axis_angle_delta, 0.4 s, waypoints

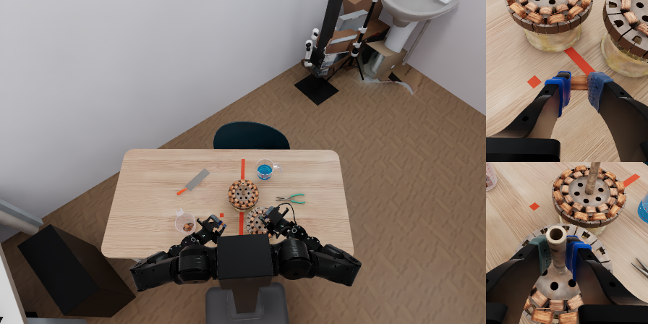R 224 -88 185, 61 59 -54, 70 -71 2, 13. L 216 89 139, 59 -59 -56, -71 -71 0, 17. Camera -161 -8 1370, 48 -1 -88, -6 -100 -2

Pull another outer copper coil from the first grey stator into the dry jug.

right position: 0.8 1.1 2.6; rotation: 0.20 -0.24 -0.95 18.8; gripper: 0.0
left position: 1.3 6.4 -0.4; rotation: 0.54 0.51 0.66 2.8; gripper: 0.0
